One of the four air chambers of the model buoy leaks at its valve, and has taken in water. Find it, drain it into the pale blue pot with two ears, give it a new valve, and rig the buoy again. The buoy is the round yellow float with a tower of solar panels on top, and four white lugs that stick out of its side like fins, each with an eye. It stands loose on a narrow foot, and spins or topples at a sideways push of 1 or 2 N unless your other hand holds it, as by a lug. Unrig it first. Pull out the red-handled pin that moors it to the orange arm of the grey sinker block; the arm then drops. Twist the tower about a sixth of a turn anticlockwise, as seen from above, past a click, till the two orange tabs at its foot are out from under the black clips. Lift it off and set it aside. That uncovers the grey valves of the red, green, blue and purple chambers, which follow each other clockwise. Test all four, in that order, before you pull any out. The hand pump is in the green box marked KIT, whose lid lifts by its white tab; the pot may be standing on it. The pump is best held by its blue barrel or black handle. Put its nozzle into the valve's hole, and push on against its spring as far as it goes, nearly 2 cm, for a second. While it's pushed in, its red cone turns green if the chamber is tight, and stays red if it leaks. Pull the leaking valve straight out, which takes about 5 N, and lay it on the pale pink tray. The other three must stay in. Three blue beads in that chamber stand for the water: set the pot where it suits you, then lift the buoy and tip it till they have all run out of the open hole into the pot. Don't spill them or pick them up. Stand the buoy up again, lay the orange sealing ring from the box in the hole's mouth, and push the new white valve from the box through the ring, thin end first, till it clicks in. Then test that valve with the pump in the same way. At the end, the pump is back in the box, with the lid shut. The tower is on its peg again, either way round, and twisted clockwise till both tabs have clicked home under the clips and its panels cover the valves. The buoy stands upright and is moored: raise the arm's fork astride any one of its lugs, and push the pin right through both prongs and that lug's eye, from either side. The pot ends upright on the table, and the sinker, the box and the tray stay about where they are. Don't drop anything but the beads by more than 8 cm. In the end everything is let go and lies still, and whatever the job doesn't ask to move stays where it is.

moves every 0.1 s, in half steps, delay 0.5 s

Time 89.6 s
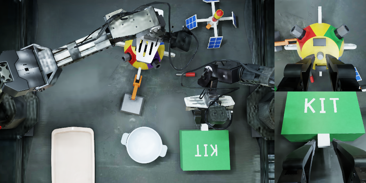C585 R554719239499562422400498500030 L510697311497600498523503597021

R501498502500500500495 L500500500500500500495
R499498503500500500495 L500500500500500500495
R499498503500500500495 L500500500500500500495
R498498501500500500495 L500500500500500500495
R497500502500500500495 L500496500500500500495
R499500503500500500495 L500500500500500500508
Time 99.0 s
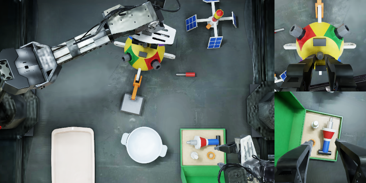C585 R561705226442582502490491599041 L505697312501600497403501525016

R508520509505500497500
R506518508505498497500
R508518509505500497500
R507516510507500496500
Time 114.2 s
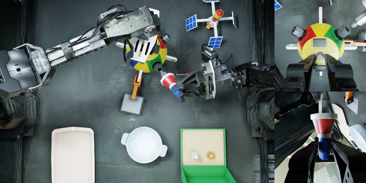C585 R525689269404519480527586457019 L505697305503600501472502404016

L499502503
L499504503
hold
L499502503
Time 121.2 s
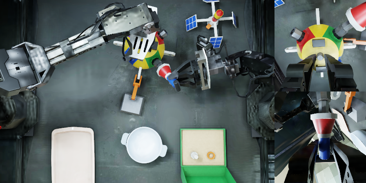C585 R523692277405521479529583452019 L504697307502600502474502404016

R497496478498492501490 L495462518
R497494478500494500490 L491472526503494498500
R497496478500492500490 L491482530503494498500
R498496482501494502490 L490488528503524498500
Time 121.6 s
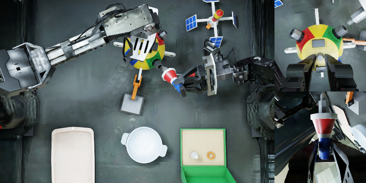C585 R525688273404521481528583452019 L504697306501600501473501404016

R499498491 L491490530504554495500
R498498494 L491488530504584495500
R499500496 L492486532504598495500
L490484531504606495500
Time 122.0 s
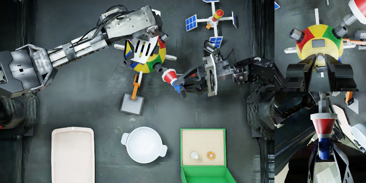C585 R525688271405521479529583452019 L505694304500600500471500404016

L491480533504606495500
L491482533505608497500
L491480533505606497500
L491480530504608495500
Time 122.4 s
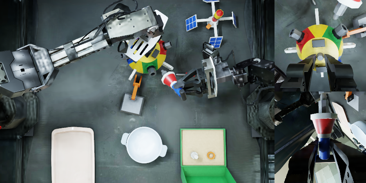C585 R525687270405521478529583453019 L505695305501600498428499431016

L491480533504608495500
L492480532506608494500
L494480531506606494500
L495480528506608494500
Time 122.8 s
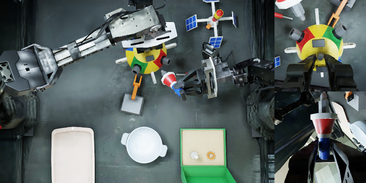C585 R525687270405521478529583453019 L506696307500600496400499497016

L495478525504608495500
L496480527504610495500
L494478526506608494500
L494478526506608494500
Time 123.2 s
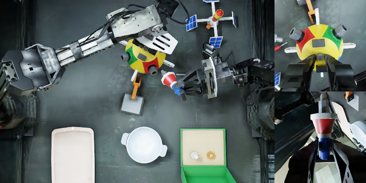C585 R525687270405521478529583453019 L507696309498600495419501558016

L492478527506608494500
L491472526503608493500
L491472526503608493500
L491472523503610493500
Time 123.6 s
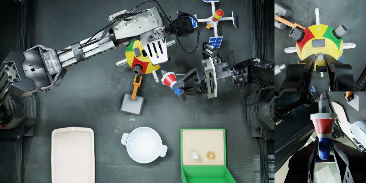C585 R525687270405521478529583453019 L510696309495600495479504598016

L490470521503610493500
L489470519503608493500
L488472525503608493500
L490472524503596493500
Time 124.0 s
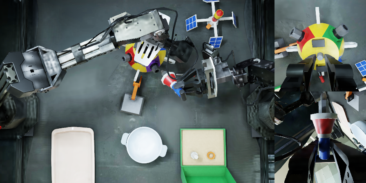C585 R525687270405521478529583453019 L512697307493600497550506586016

L486472526503582493500
L486478526504558495500
L486482526504540495500
L487490528504518495500
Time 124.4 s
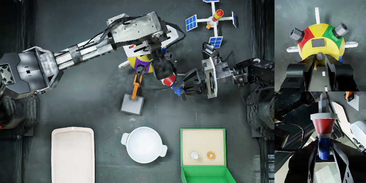C585 R525687270405521478529583453019 L512697304494600500598506520016

L487498528504504495500
L486496529
L487494528
L487492528
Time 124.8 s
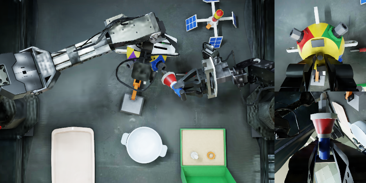C585 R525687270405521478529583453019 L510697302495600501597505477016

L486494529
L487496528
L485496527
L488496525
